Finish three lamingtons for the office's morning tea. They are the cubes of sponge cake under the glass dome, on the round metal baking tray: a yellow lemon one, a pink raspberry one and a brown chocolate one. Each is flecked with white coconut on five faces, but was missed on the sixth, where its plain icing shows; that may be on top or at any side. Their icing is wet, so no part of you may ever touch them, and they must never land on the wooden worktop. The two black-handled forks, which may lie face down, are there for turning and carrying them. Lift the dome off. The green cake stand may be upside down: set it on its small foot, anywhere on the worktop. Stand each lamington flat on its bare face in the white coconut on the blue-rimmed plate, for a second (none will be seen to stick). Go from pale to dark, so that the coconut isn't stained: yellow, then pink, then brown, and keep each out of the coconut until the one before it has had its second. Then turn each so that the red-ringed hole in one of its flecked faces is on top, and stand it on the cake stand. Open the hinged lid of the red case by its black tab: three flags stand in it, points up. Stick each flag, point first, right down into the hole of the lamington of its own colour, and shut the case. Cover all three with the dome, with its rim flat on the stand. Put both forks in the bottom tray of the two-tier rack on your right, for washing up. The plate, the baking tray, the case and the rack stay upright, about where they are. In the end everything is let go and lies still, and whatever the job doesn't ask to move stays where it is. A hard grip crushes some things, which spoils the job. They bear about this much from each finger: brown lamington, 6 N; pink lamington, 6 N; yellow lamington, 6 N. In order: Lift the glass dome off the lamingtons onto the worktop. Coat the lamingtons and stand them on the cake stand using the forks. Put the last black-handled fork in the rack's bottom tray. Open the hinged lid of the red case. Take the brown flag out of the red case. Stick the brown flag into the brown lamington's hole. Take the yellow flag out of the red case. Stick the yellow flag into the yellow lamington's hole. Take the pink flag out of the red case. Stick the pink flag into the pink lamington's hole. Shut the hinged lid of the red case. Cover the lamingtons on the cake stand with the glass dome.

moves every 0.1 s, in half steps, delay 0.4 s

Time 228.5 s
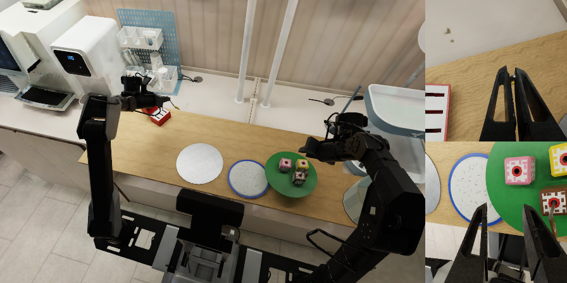C555 R578662353473584548586543473026 L454672431563550559576476440003

R489470538486528547500 L629466439485510467497
R489470538486526547500 L629468441485508467497
R491470536484522548500 L627468441487508466497
R492470531482520548500 L627470439487510466497
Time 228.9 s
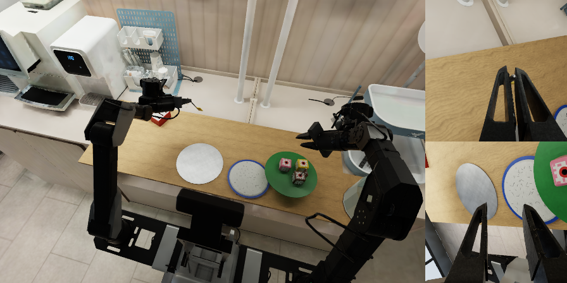C555 R574655362455573551554568450026 L481664419578537551562448442003

R496474530480520549500 L627476441483508467497
R497474528478518549500 L627476441483508467497
R497476526478516547500 L629472441485508467497
R498478523476512548500 L630466443487508466497
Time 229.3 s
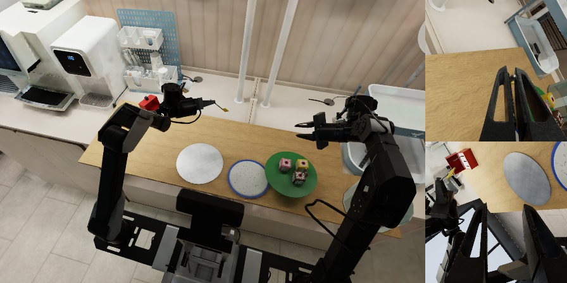C555 R571649369440561552518573434026 L506655408588519544543428446003

R499478521476510548500 L630464443487508466497
R502484516477508539500 L609472450490508472497
R503490512481504530500 L589478460492506477497
R502490508487502522500 L563484473493504483497
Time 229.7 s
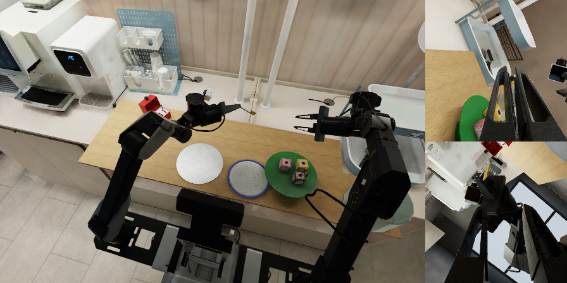C555 R570644374427546551484560422026 L530650398592503539522413455003

R502494506490502515500 L547486481494504487497
R499494504494502510500 L530492488495502491497
R499494502496500507500 L521496492
L514498496
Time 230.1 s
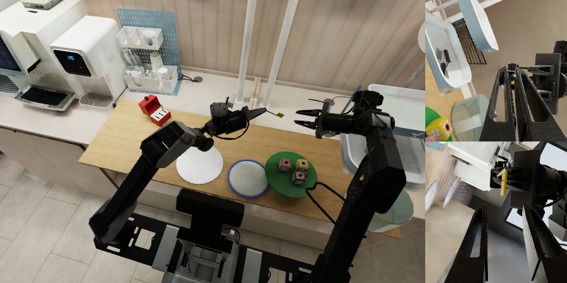C555 R570641376419534548466541415026 L550644388593488535503408461003

L508498498
hold
hold
hold
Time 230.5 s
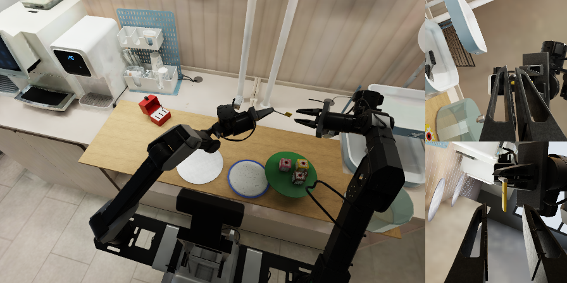C555 R570640377418531548463535414026 L555642387592484535498407463003

hold
hold
hold
hold
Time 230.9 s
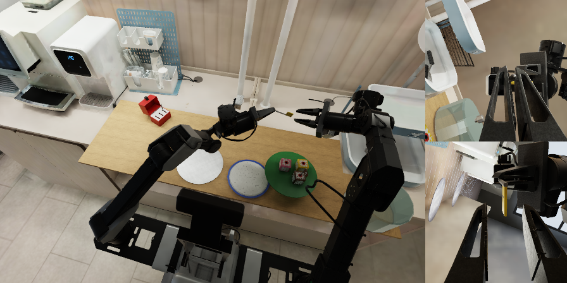C555 R570640377417530547463534414026 L555642386592483535497407463003

hold
R487504506
R475508513
R468510513
R465506509
R474500505
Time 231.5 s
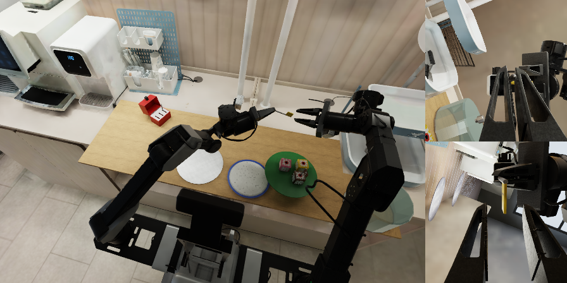C555 R570640377417530548462534414026 L555642387592484535498407463003

R482500503
R488498501
R492498500
R494496500
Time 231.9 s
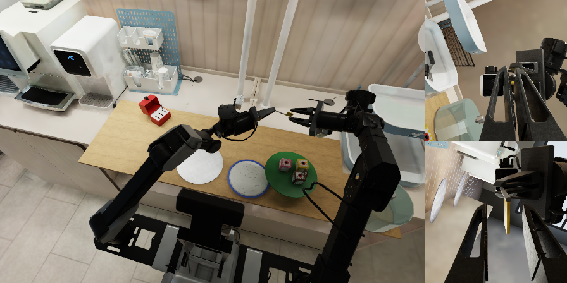C555 R566642380417530548462533414026 L555642387592484535498407463003

R494496500
R494496500
R494498500
R496498499
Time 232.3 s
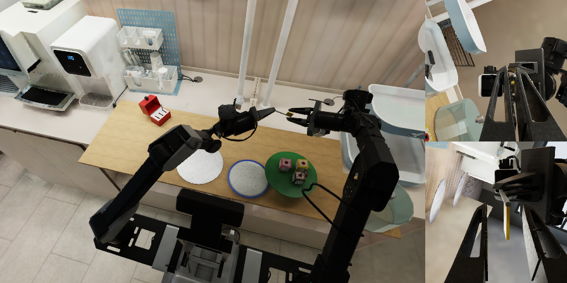C555 R565642380417530548462533413026 L555642387592484535498407463003

hold
hold
hold
R500500500500500500474
R500500500500500500474
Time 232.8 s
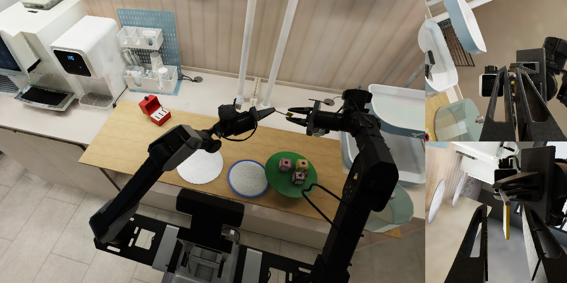C555 R564642380417530548462534414026 L555642387592484535498407463003

R500500500500500500488
hold
hold
hold
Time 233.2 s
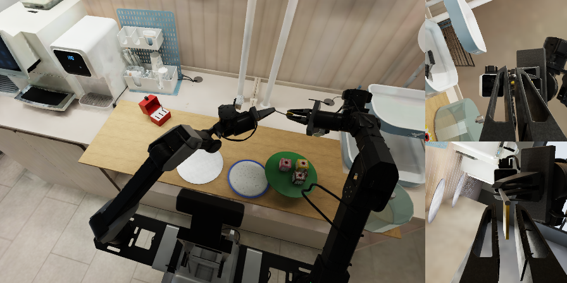C555 R564642380417530548462534414007 L555642387592484535498407463003

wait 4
L500500500499500498519
L500500500499500498519
L500502500500500500513
hold
hold
hold
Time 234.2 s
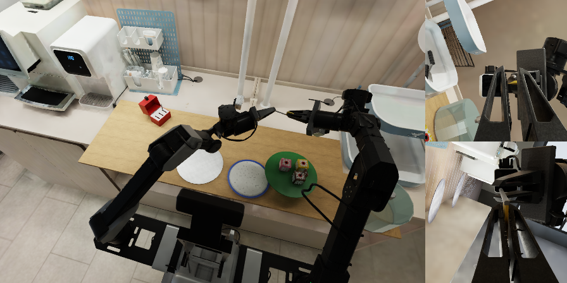C555 R564642380417530548462534414002 L555642387592484535498407464014

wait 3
L467504486
L435510474
R506504498515500479499 L399524488503498512500
R512510497529498461499 L377534512506498521500
R513510494531496454499 L363536529507494527500
R514512492531494452499 L362536527507494527500
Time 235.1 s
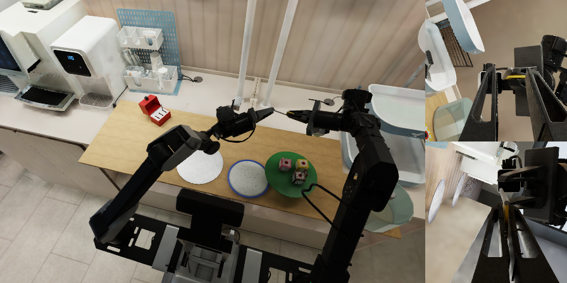C555 R564642380417530548462534414002 L552642384592483534496407463021

R516514490526490452499 L367536521507496527500
R515516488524488450499 L367538523508494529500
R517516487524486450499 L368540527506494531500
R517516485522484451499 L368542527506494531500
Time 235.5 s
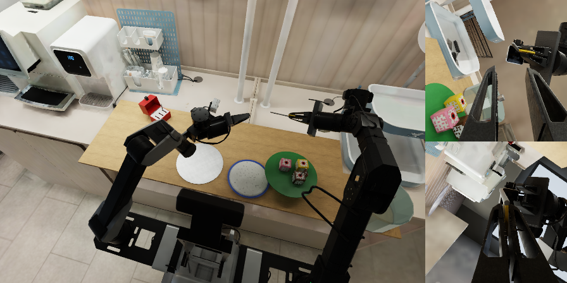C555 R567644380426542553477558422002 L530649385594494534510410458021

R520518482520482451499 L370544531509494533500
R520522480518480450499 L370546533509494535500
R521524478514478451499 L374548540509494535500
R520522476512476451499 L377548543509494535500
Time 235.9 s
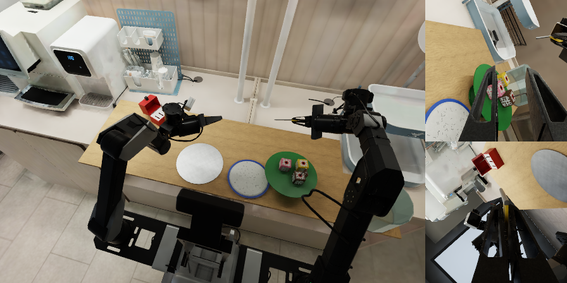C555 R571648378439557556509575434002 L506657389593511535529418451021

R522522473510474452499 L382548554510494537500
R521522472510472452499 L386548562510494539500
R523522471508470452499 L393550572510494539500
R523524471504470453499 L398554577511492541500
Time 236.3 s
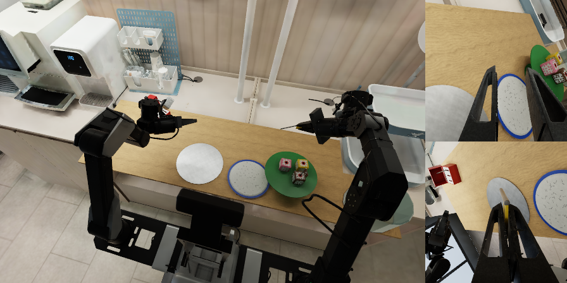C555 R575652374454569555547572449002 L481668395587532539549433445021

R525524469502468454499 L405554587513492540500
R524524467500466454499 L413554594512494538500
R524524467498466455499 L424554603510496539500
R524524465496466455499 L430552608510496537500
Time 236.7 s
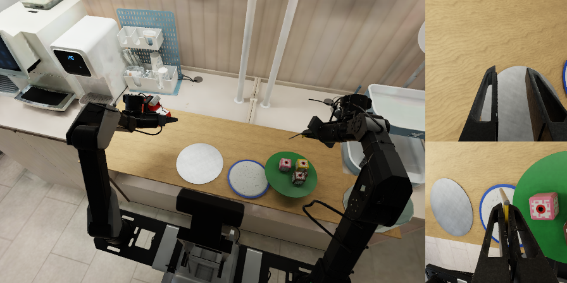C555 R581657368469579552579552467002 L460678406574551544567455440021

R524524465495464458499 L447540595510496528500
R526522464493462458499 L459532577508496523500
R515530479496480476499 L472522557506498515500
R502538493498496494499 L479514545505498511500
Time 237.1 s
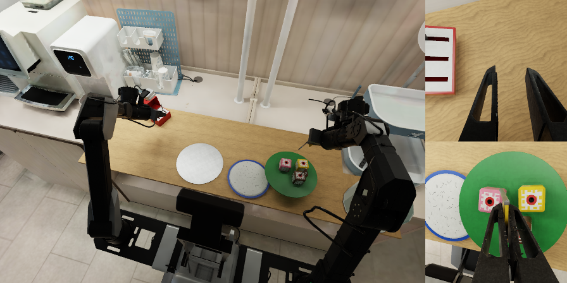C555 R586661362485587547597522490002 L444688425556565551577482439021

R499538498 L481510530502498508500
R499532498 L487508520502500506500
R500516500 L490504509
R502506499 L493504504
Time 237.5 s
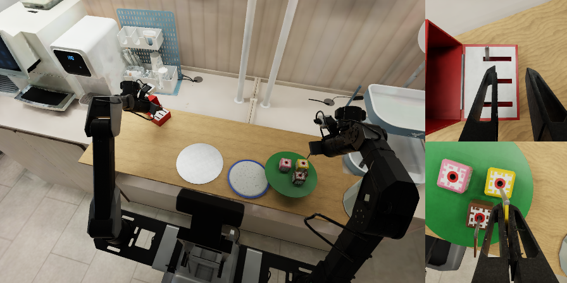C555 R590666357496590542600500509002 L438694439545569556580496440021

L494502502
L494502500
L494502500
L494500500
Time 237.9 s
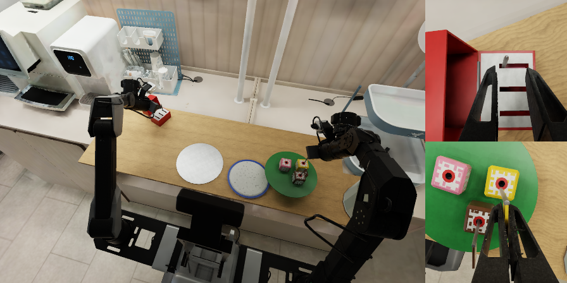C555 R590671356495591542600501509002 L436695442543570557580500439021

L496500501
L498500501
hold
hold
hold
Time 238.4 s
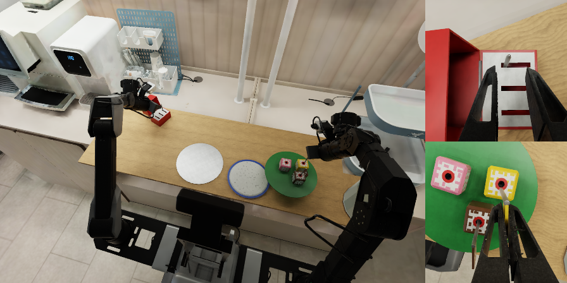C555 R590671356496591542600501509002 L436695442543570557580500440021

R501504504 L505510509
R500508508 L509522518500498500500
R502512506 L513526519
R501514502 L515524517
R500514500 L516512514
R498508501 L513508509
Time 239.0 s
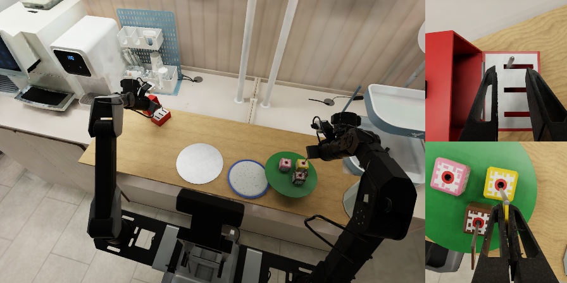C555 R590671357496590542600500509002 L435696443542570557580500440021

R500506500 L507504504
R500506500 L506502500
R500506500 L506500500
R501504502 L506500500
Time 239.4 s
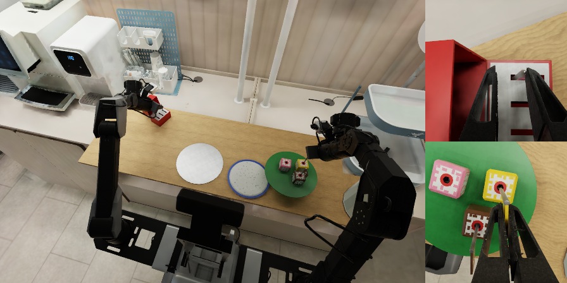C555 R590672357496590543600500509002 L436700447542570557581500441021

R500504500 L506500500
L506500498
L504500499
hold
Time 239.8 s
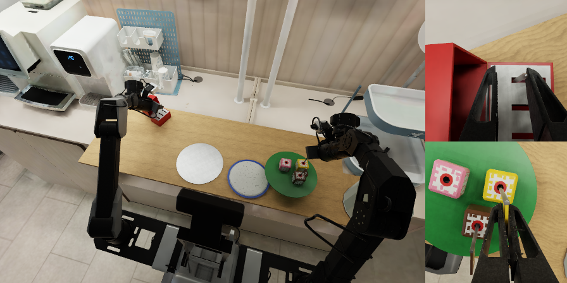C555 R590673357496590543600500509002 L437700447542570558581500441021

hold
hold
R501504502 L505498497
R499508502 L509500494
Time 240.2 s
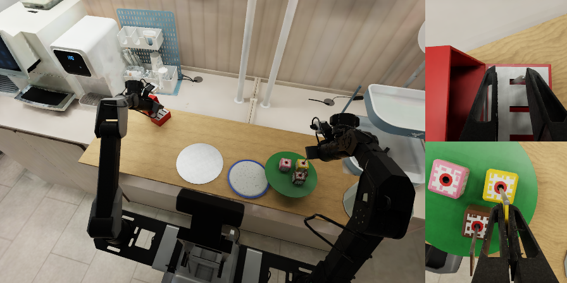C555 R590673357496591542600500509002 L437700447542570557581500441021

R498512501 L507498494
R500512500 L503498497
R500514500
R500514500
R499516498
R500514500
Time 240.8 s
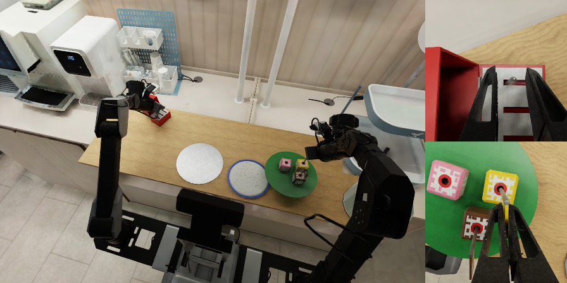C555 R590674357496590542600500509002 L439700446542570557581500441021

R500514500
R500514500
R500512500
R500506500
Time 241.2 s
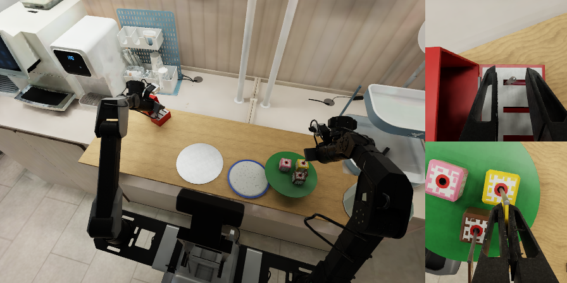C555 R590676357496590542600500509002 L439700446542570557581500441021

hold
hold
hold
R500500500500500500521 L500500500500498500479
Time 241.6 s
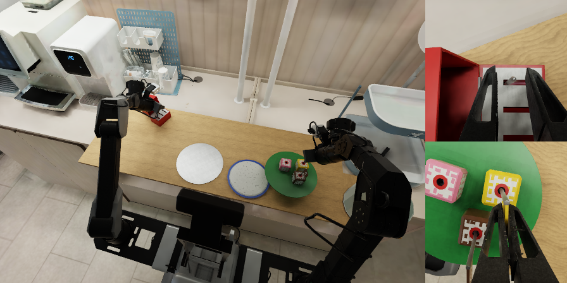C555 R590678357496591542600500509002 L438700446542570557581500441021

R500500500500500500521 L500500500500498500479
R500500500500500500514 L502500499500500500491
hold
hold
hold
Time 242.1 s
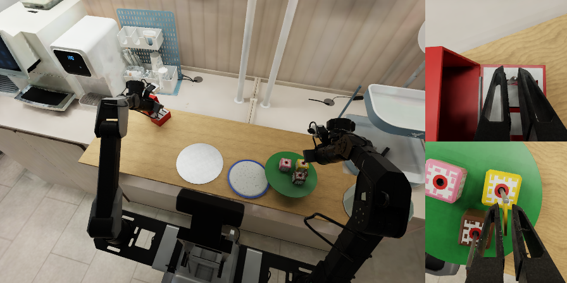C555 R590679357496591542600500509014 L438700446542570558581500441006

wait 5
L500488500
L500476500
L500458500
L501440502
R501470489 L498428501507500496497
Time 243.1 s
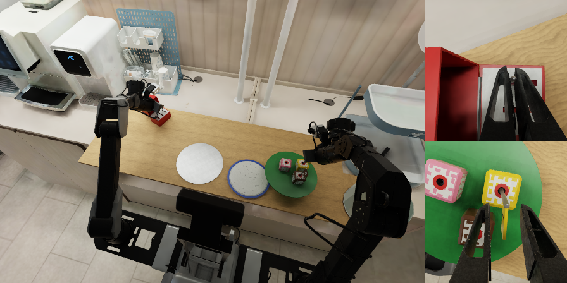C555 R590679357496591542600500509022 L438700446542570558581500441003

R503440479 L496426499514500492497
R492434500505514517500 L492424492521500486497
R482444526509532535500 L488428487524500483497
R480462534505538542500 L532446465507500473497
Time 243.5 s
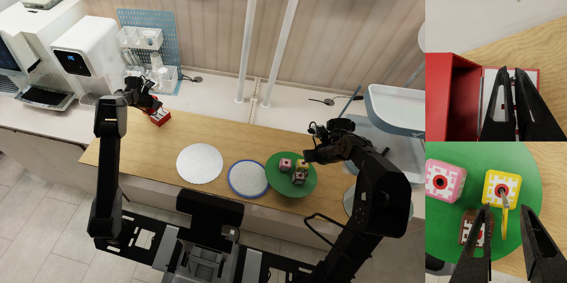C555 R590678357496591541600500509022 L439693446541571557581500442003

R480472532501536543500 L585460446491504465497
R482470532499534544500 L622466436484510465497
R484466531500534546500 L630464436485510467497
R484468531496534547500 L622462438487508466497
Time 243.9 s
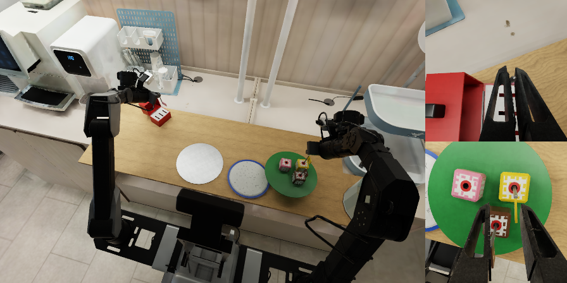C555 R587668358488588545599516495022 L439679444548558566581498442003

R483470529494532547500 L622462436487510466497
R483470527492530546500 L622464436487510466497
R486468524490528546500 L622464436486510464497
R486468524490528548500 L622462436486510464497
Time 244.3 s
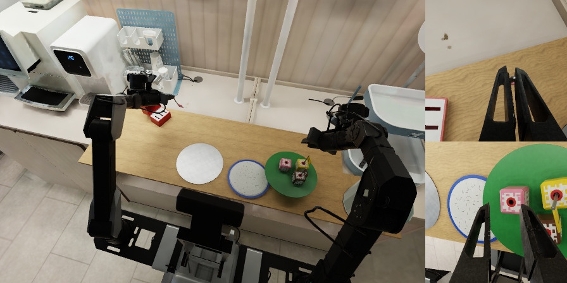C555 R582662364471582549583547470022 L460672433564550559576472441003

R488468524488528549500 L622464436487510466497
R487470522486524547500 L622464436487508466497
R487470520484522548500 L620464437487508466497
R488472518480520549500 L620466437489508466497
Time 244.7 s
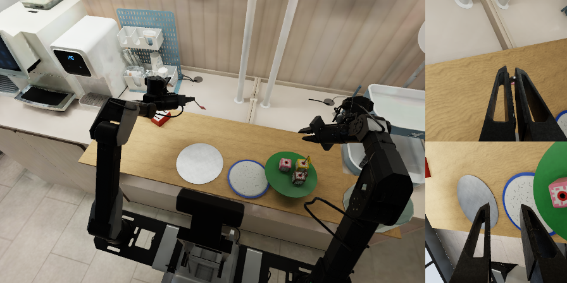C555 R578656369455573552554568450022 L484664422578537551563447443003

R490472517480518549500 L620466439489508466497
R493474514478516547500 L622474438485508467497
R493474512476516548500 L622472438485508467497
R495476512474514548500 L622464438489510466497
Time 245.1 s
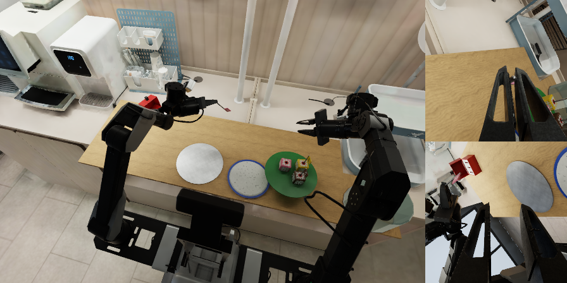C555 R574651373442562553522574437022 L505657411586523545546429447003

R494476510474510548500 L622460438488510464497
R500482506477506539500 L602468448490506470497
R501488504483504529500 L584478457494506477497
R502490501487504522500 L559482472495504483497
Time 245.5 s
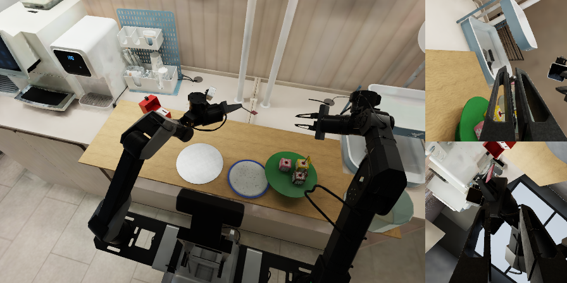C555 R571644376428546551483561422022 L531650398592504539523413456003

R502490499490502515500 L544484480496502486497
R502492499492502510500 L526488489497502490497
R502492501496502507500 L519490493500502494497
L510494497
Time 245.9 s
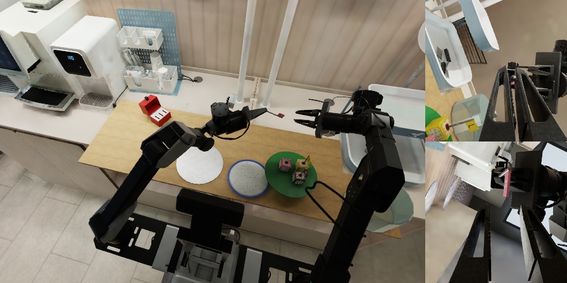C555 R570641377419534549466541415022 L551645388593489535503408462003

R502496499 L504496499
R502498499
hold
hold
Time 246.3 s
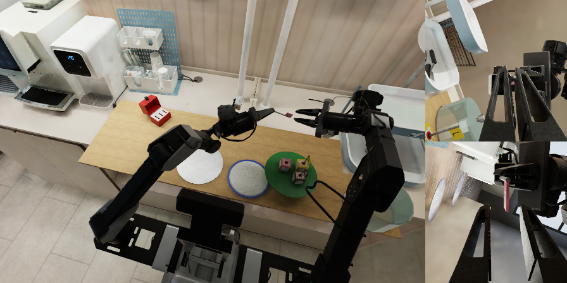C555 R570640377418531548463535414022 L555643386592484535498407463003

hold
hold
hold
hold
